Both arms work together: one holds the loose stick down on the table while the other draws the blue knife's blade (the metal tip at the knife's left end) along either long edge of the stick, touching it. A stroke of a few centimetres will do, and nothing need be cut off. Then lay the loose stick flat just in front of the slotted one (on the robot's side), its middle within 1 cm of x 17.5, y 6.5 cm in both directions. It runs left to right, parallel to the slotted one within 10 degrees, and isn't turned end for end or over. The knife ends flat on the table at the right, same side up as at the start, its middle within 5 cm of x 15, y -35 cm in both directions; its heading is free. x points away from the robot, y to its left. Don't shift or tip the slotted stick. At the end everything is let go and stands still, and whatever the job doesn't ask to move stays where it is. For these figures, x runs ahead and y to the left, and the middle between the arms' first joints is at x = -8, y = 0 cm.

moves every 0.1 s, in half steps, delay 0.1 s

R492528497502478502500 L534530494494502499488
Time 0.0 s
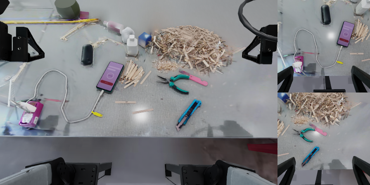C564 R574561305501586551600499499098 L429564309502589546600498499098

R483558495502454502500 L567558487486506498488
R473578491503434505500 L593580480480508497481
R465572494510420504500 L595578480484502497487
R460566499515414505500 L588574483486498500481
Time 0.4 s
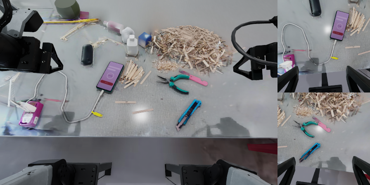C564 R573575303488588545598503520098 L443577306507594534599496490075

R455564500517410505500 L588574485488496500487
R456566498517410507500 L585574488488494498481
R456568498517410509500 L587578489486494498487
R458576497514410511500 L589582491484494497481
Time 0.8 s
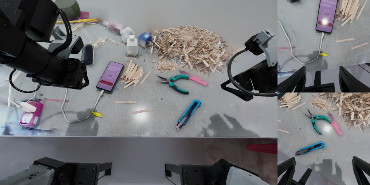C564 R569587302468586539582505557098 L459589302509596525599495485050

R457578492512410510500 L593586492482494499487
R457576489514412511500 L593588490480496499481
R458574487514412513500 L593588490482496499487
R458576485512414512500 L596588486480496497481
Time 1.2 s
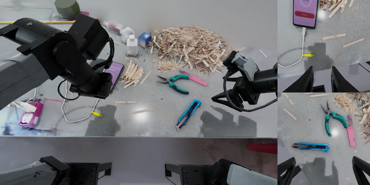C564 R566602301451584525552505585098 L475604300509599514598493482026

R458578483510414514500 L598588485480498497487
R457580478510416514495 L598586485481498495487
R455580476508416514495 L595588482481498495493
R457574476506436513500 L571582486485496495491
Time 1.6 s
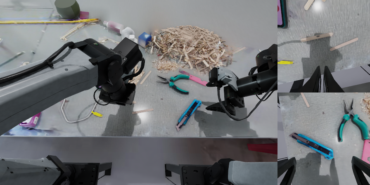C564 R562616300442582505515504599094 L491618298510599504597491480004

R461568479504454511500 L549576488489496496500
R473540481503474509500 L524548492492494499500
R480516484501484508500 L511526494496496499500
R486500487499492506500 L505510495
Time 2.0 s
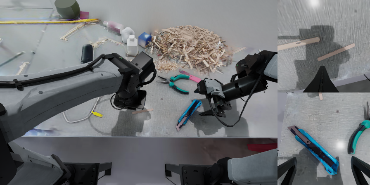C564 R559625300441581498497500600094 L497627297512599501597488481000

R485498483495494507500 L499506492
R485498479490496508500 L496508487493498503500
R484496477490496508500 L494508487493498503500
R484496477488496508500 L494508487493498503500
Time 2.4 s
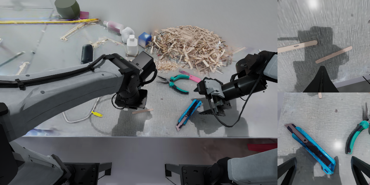C564 R559625300441581499496498600094 L498627298513599502597487481000

R485496479488498508500 L494506489495498505500
R488496486491500507500 L495504491495500503500
R493496493495502503500 L495504493
R496498497 L496500497
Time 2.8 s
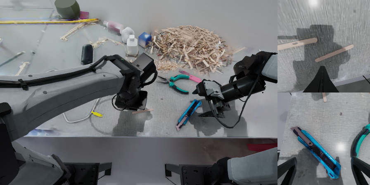C564 R557625298439579495494502600094 L497628297512599500598488482000

hold
hold
hold
hold
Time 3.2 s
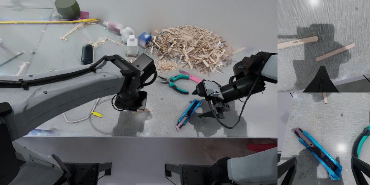C564 R557625297438579494494503600094 L497628296512599499598488482000

hold
hold
hold
hold
R502498502
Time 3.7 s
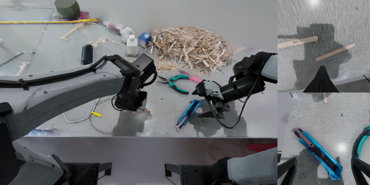C564 R557625297438578494495503600094 L497628296512599499598488482000

R502498502
hold
R502498502
hold
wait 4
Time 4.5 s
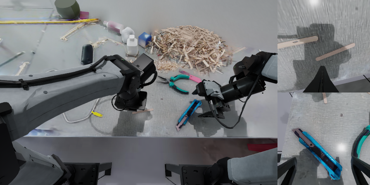C564 R557625297438579495495503600094 L497628296512599499598488482000

hold
R494522501500494500500 L502508500
R488544500500488500500 L502516500
R484558497500488500500 L504524499
R486566498498488502500 L504528499
R494556501500492500494 L503530496
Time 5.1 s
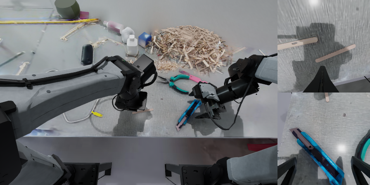C564 R555629297439579493491503600094 L497629296512599499598488482000

R497546504502494500494 L505530497
R499532504 L505522497
R500522502 L504516499
R500516500 L504508499
